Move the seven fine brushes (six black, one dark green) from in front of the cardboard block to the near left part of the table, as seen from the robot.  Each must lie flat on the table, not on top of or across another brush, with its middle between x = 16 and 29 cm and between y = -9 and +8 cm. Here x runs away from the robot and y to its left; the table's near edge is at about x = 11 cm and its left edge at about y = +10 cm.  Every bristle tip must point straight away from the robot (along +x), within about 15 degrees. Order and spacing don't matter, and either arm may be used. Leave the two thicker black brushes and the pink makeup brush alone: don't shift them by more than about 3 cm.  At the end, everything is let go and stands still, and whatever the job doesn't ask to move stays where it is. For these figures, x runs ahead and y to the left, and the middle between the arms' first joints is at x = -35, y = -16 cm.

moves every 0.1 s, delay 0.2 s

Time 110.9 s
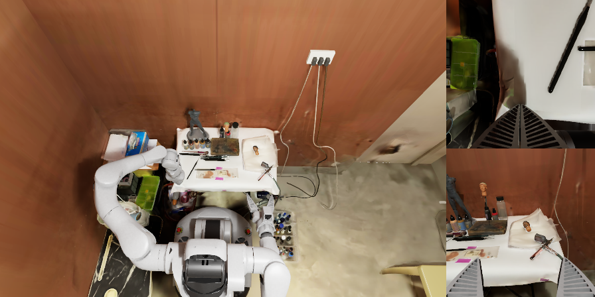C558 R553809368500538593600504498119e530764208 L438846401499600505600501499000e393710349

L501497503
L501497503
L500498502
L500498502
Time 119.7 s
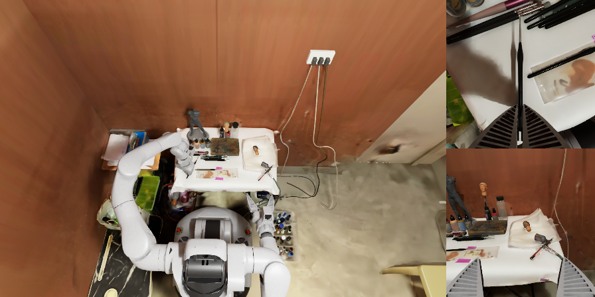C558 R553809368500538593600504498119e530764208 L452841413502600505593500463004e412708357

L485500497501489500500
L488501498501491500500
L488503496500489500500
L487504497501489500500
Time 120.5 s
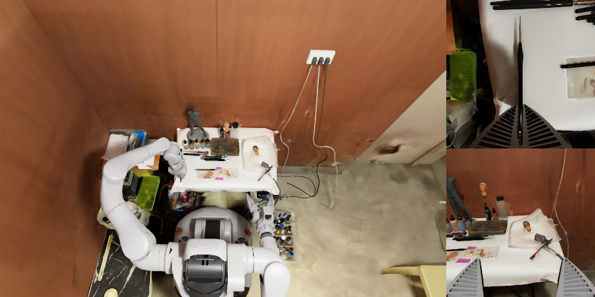C558 R553809368500538593600504498119e530764208 L441842408500600505600500492004e401707353

L499502501501496499500
L498502501501497500500
L498504501
L499505502
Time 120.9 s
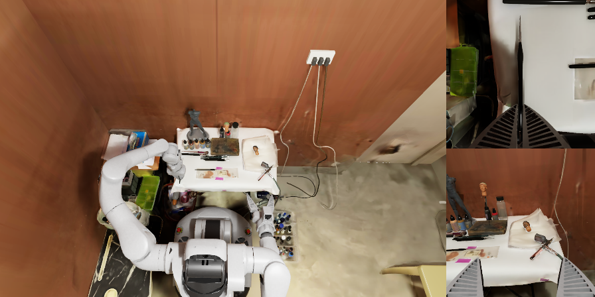C558 R553809368500538593600504498119e530764208 L439843407500600505600500496004e401706352

L499505501
L499504502e504497501
L499503502e504496501
L501498505
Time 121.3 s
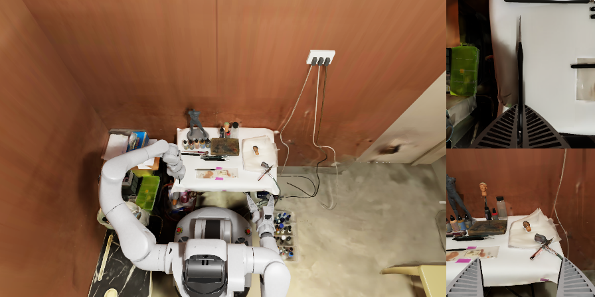C558 R553809368500538593600504498119e530764208 L439845407500600505600500497004e400706352

L501499504
L500500503
L500500503
L500500503
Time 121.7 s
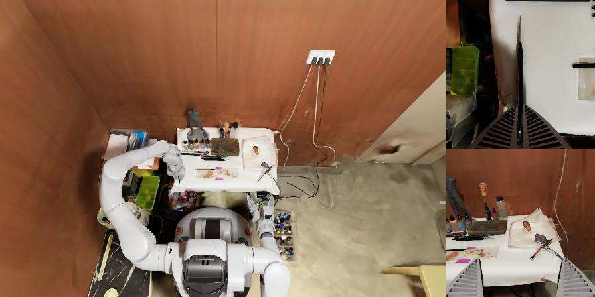C558 R553809368500538593600504498119e530764208 L439845407500600505600501497004e401706353

L500501502
L500501502
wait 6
L500502501
L500504501
L500503500500500500514
L500502499500500500512
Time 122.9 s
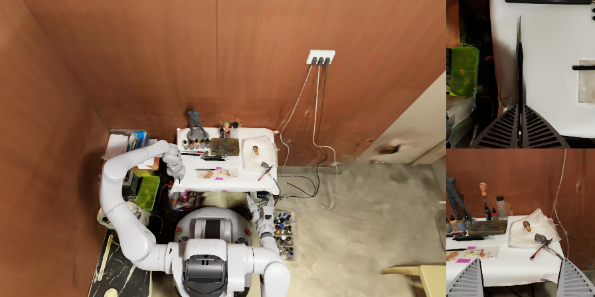C558 R553809368500538593600504498119e530764208 L439845408500600506600500498004e402706353

L500501499500500500507
hold
hold
hold
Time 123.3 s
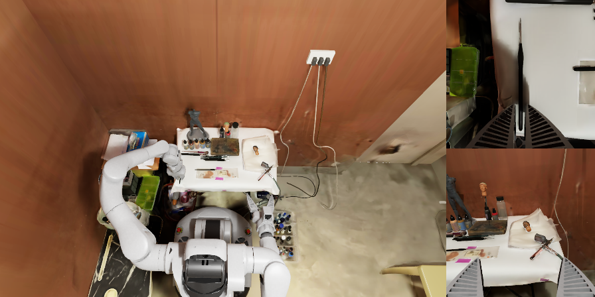C558 R553809368500538593600504498119e530764208 L439846408500600506600500498015e402706353

L500495499
L500490499
L504487502500506500500
L508488504500513500500
L515488509500523500500
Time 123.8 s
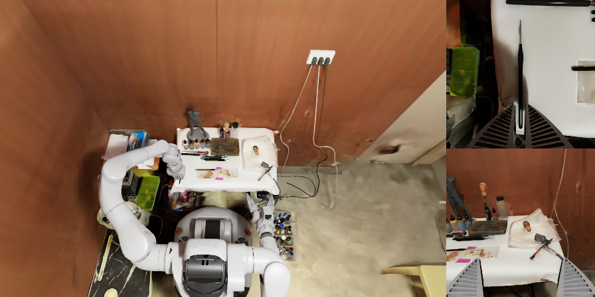C558 R553809368500538593600504498119e530764208 L439844408500600506600500497015e402705353

L520489511499529500500
L522493508498531500500
L521496506499531501500
L520499505498530501506
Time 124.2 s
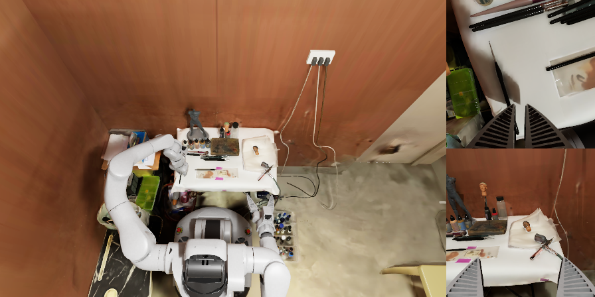C558 R553809368500538593600504498119e530764208 L445839413503600507593500463015e408704355

L521499505498530500506
L522500505498530500500
L524500505498531500500
L526499509500531500500
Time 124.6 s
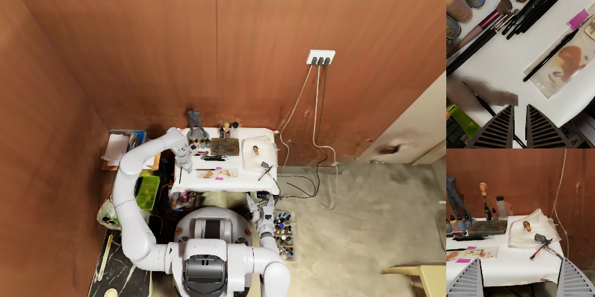C558 R553809368500538593600504498119e530764208 L453838417504600505568501427019e417705358

L526498513501531499500
L526499514500531499500
L525501514500531499500
L520503511501523500500
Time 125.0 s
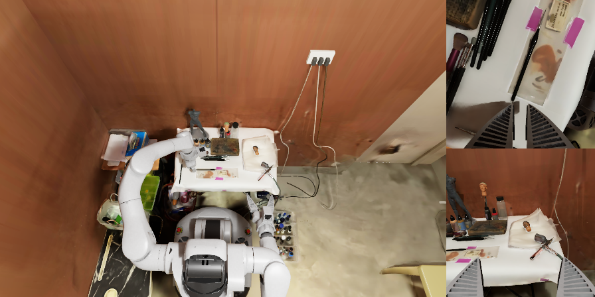C558 R553809368500538593600504498119e530764208 L462840420505600501529500404019e427704359

L515506506500515500500
L507506502500507500500e502509502
L503506501e497507502
L499505498
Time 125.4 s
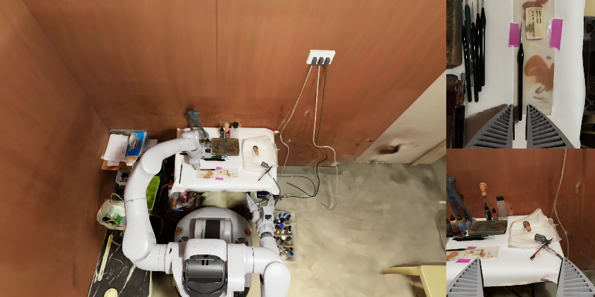C558 R553809368500538593600504498119e530764208 L468841424506600500500500400019e434707360

L499502499
hold
hold
L499503501
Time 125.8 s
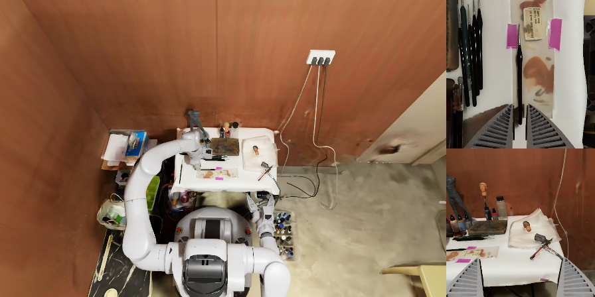C558 R553809368500538593600504498119e530764208 L469842424506600500499500400019e433708360

L498505501
L498506502
L499505502
L500505502
L500505502
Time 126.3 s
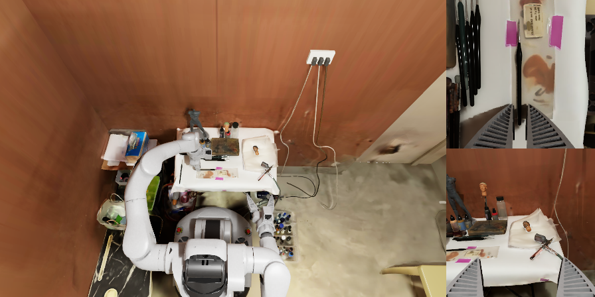C558 R553809368500538593600504498119e530764208 L468844423506600500500500400019e434710360

L500504502
L500503502
L500502502
L500501502
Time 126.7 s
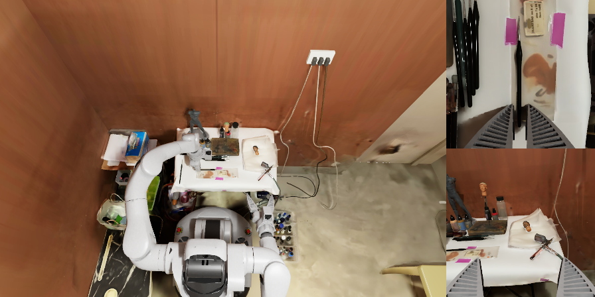C558 R553809368500538593600504498119e530764208 L468846423506600500500500400019e434711360

L500501502
L500501502
L500501502
L500501502
L500501502
L500501502
L500501502
L500501502
L500501502
L500501502
L500501502
L500501502
L500501502500500500495
L500501502500500500495
L500501501501500500494
L500501500500500500495
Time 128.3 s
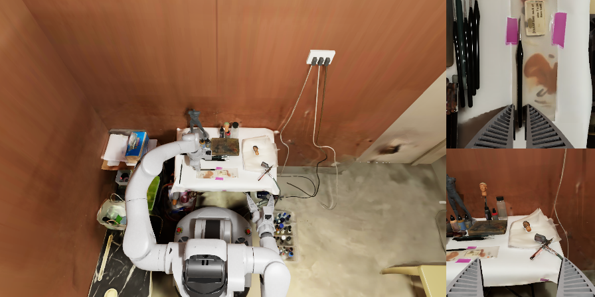C558 R553809368500538593600504498119e530764208 L468846424506600500500500400016e434711360

L500501499500500500495
L500501499500500500495
L500500499500500500495
hold
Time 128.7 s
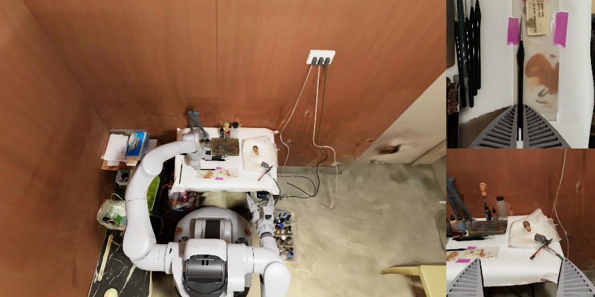C558 R553809368500538593600504498119e530764208 L468846424506600500500500400005e434711360

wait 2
L500494499500500500507
L500488499
L499480498
L498476495
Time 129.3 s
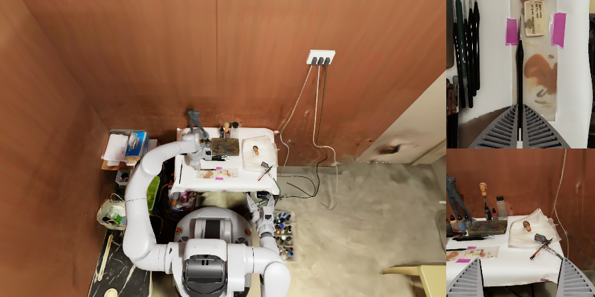C558 R553809368500538593600504498119e530764208 L468845424506600500499500400004e433710360

L498480495
L498485496
L500492498
L500496501
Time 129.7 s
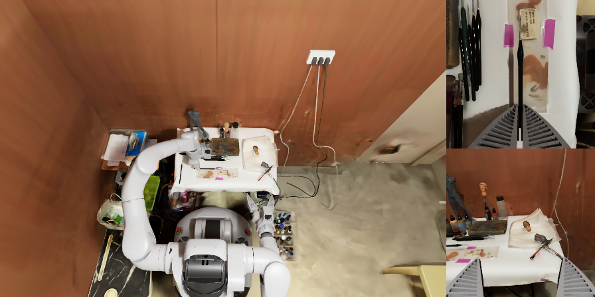C558 R553809368500538593600504498119e530764208 L467838421505600500499500400004e431705359

L501498502
L501498502
L501498502
L501498501
L501498501
L500498501
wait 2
L498497499500494500500
L495495497500488500500
L489495494500481500500
